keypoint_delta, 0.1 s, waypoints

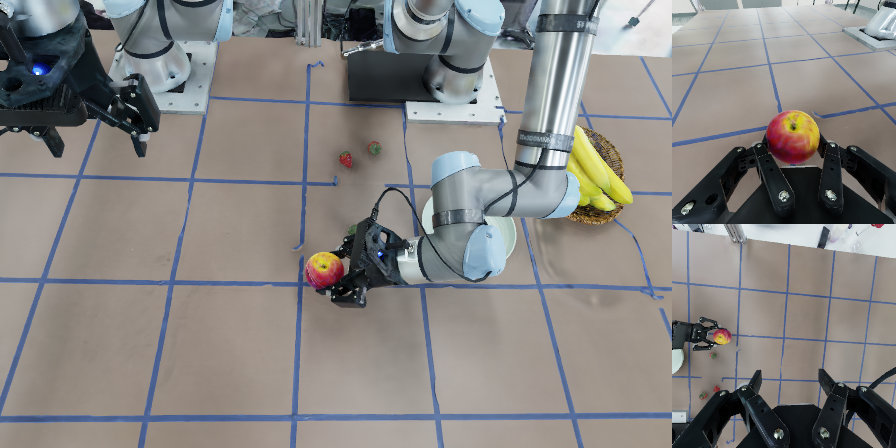R -251 424 329, -5 100 -5, -99 -5 -10, 88. L 28 755 321, -74 65 14, 19 0 98, 67. Camera 802, 6 87 49, 100 -6 0

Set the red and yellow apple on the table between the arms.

L500504502493501459508501537
